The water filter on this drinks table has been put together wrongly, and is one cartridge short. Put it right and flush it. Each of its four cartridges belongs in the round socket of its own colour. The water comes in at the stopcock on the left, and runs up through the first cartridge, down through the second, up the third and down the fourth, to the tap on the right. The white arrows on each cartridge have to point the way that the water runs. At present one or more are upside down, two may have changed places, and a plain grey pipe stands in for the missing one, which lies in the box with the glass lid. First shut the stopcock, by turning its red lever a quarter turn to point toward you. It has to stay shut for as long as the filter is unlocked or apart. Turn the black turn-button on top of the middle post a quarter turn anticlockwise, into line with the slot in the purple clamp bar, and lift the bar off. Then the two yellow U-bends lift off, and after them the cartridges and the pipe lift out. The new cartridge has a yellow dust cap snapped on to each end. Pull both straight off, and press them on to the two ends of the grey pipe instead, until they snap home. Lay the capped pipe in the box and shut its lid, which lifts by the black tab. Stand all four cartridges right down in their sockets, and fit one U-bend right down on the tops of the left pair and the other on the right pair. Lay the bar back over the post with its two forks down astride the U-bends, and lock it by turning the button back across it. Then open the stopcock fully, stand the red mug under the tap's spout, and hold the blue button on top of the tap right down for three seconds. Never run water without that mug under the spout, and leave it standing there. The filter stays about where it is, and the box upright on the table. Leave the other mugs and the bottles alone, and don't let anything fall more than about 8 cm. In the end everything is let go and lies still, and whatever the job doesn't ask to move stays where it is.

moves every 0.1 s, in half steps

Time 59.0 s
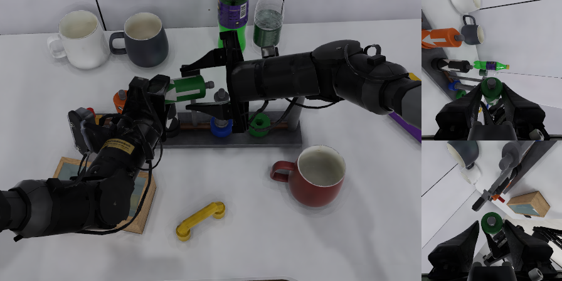C558 R489628354412543522512564424049 L480628354528525593506403524036

R497508506501498499472
R497508506501498499472
R499506504500498500486
R500504503500498500487
R501504501500500500487
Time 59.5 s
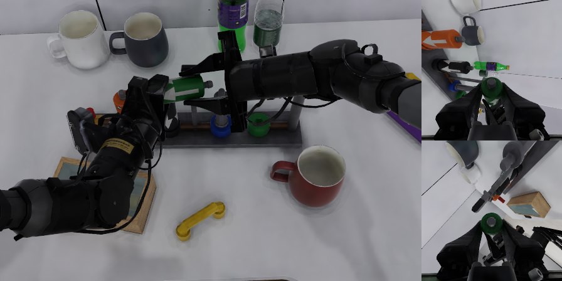C558 R488629355412543521513564424036 L480628355527525593506403524036

R501502501501500499487 L504498499
L504498499
L504498499
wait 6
L503498500501502499515
L503498500501502499515
L501498499500500500510
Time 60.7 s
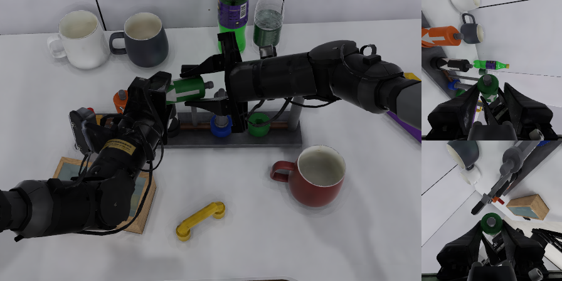C558 R489630355413544521514565425036 L481628354529524593506403523049

R500494497 L494500503
R499494496 L493502504
R499494496 L493502504
R499494496 L493500504
R500494497 L494502503
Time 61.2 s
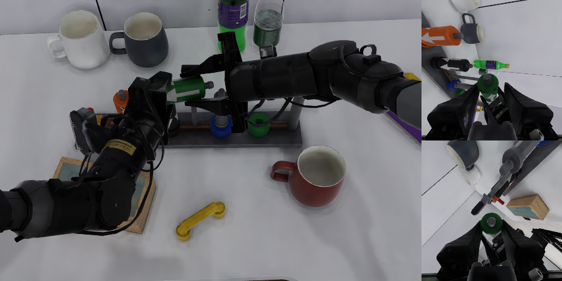C558 R489630355413544522514565425036 L481628354529524593506403523049

R500494497 L487496479
R500496497 L483490455
R504498496504496496490 L480490441500500503500
R508500494510496487490 L480492438500502506500
R516504496515494476490 L484508453500508517500
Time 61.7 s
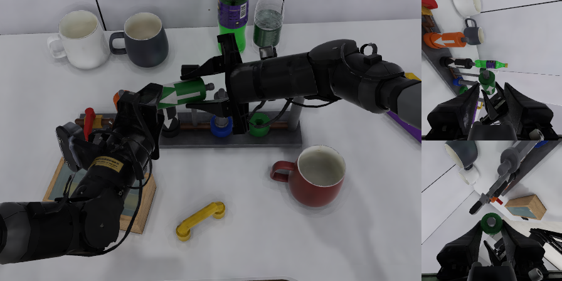C558 R489631354414546520518565426036 L478625346528524593507403523049

R521504499520492469490 L487524468499512527500
R525506503524492465490 L491536475499518535500
R525506506527492462490 L497544475497522540500
R527506507530492459490 L497550477496526544500
R528506508530492459490 L497552480496526544500
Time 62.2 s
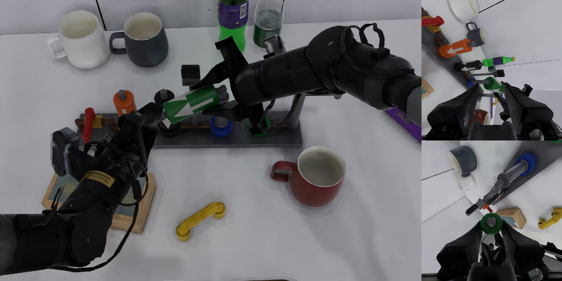C558 R495634353426564521540567437036 L477631342532532589532408521049

R528506511531492460490 L499552482496526544500
R530506513531492460490 L500554483497528545500
R530506515531492460490 L499556484496528547500
R531504517531492460490 L499560484496528547500
R530504518532492459490 L497564483496528547500
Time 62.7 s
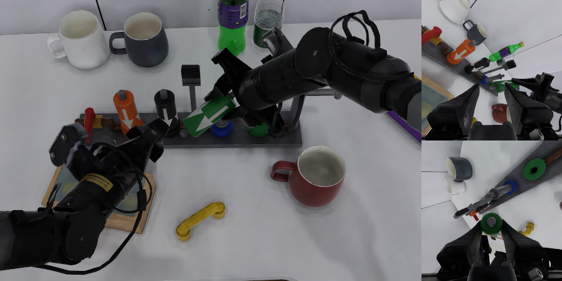C558 R502638353445579526564560452036 L476639340536541584560421513049

R530502518532492459490 L497564483496528547500
R530502521534492460490 L494562483496528547500
R531502523532490462490 L494562483494528545500
R530504524532490462490 L494558483496526541500
R531508523531490460490 L494554483494524537500
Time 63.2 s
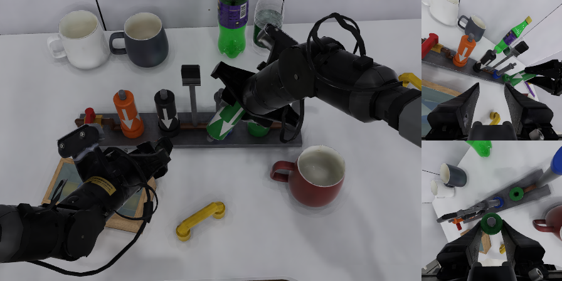C558 R509642354467587537583545467036 L476647339537550578580440500049

R530508524531490460490 L494544486496520530500
R527508527532490462490 L494540486496516524500
R526506531532490462490 L496530487496512516500
R523508534532488462490 L496526487494506509500
R521512535532488462490 L494522489493504507500
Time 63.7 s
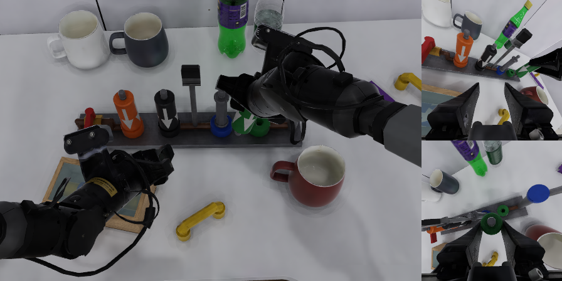C558 R516644359489585552595524479036 L476650339538553575586449493049

R519516535530488462490 L494522489493502504500
R510512527523490474490 L494520489493502504500
R506510523518492479490 L494518489493502504500
R506510520517492480490 L496516490494502503500
R504510518514492480490 L497512494
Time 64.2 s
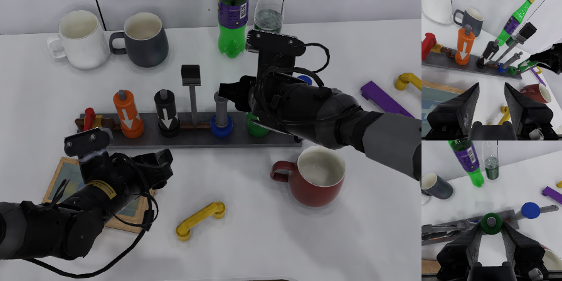C558 R520645364502578563599510486036 L475652337538556574587451493049

R506510514511494483490 L499506496
R501514510507494487490
R500518508507494490490
R500522508507494490490
R497518506506494491490
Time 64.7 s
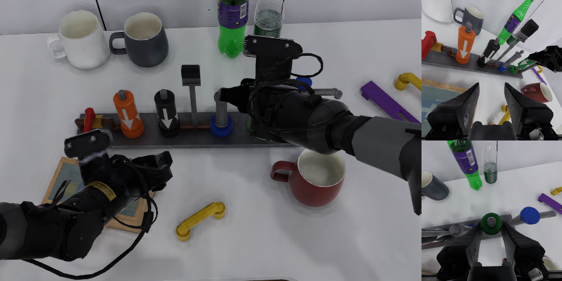C558 R522647366506574567599503487036 L475653337538557573587451493049

R493512504503494494490
R492508503503494497490
R492506503501494499490
R492506503501494499490
R490506501500494497490
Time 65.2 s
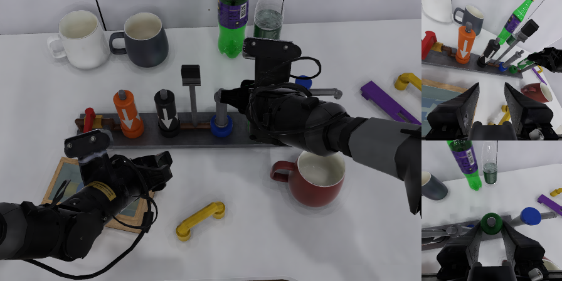C558 R522648366507573568599502488036 L475653337538557573587451493049

R493506501
R494504500
R496500501
hold
hold
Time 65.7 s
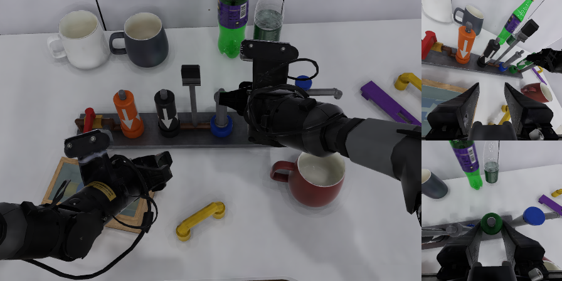C558 R522649366507573568599501489036 L475653337538557573587451493049

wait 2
R500504500
R499510499501500501490
R499514499
R500512497
R501508499
R503504497
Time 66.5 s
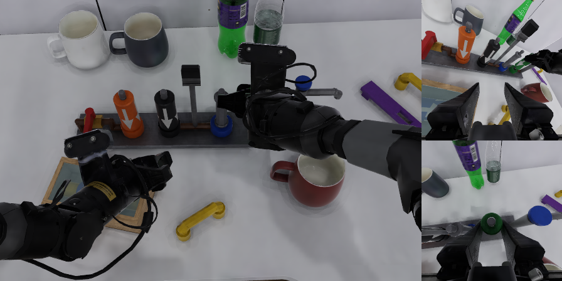C558 R521650366505573568600502491036 L475653337538557573587451493049

R503504497
R504502499
R503502497
R503502497
hold
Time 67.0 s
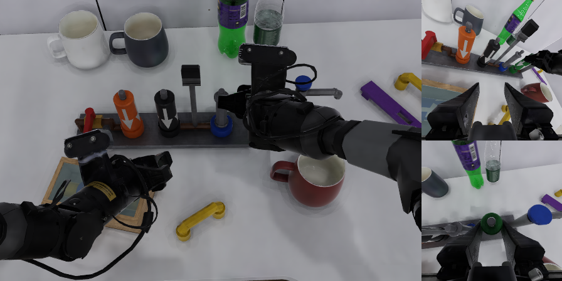C558 R521651366505573568600502490036 L475653337538557573587451493049

hold
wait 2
R501502501
R501508501
R503512503
R503518503
